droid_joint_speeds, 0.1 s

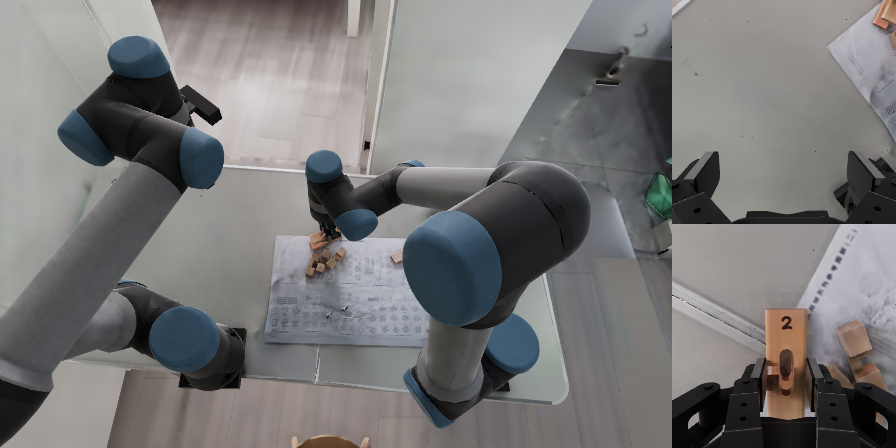R joints -148 -76 124 -138 -90 96, 322 48 55, -1 0 -100, -90 -44 1, 26. L joints -204 -118 117 -88 -89 17, 321 318 321, 0 1 -100, -65 -76 -1, 85. Camera -170 16 1008, 47 1 -88, 1 -100 0

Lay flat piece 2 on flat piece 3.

[-0.56, -0.55, 0.61, -0.06, 0.00, -0.56, 1.00, 0.00, 0.00, 0.00, 0.00, 0.00, 0.00, 0.00]
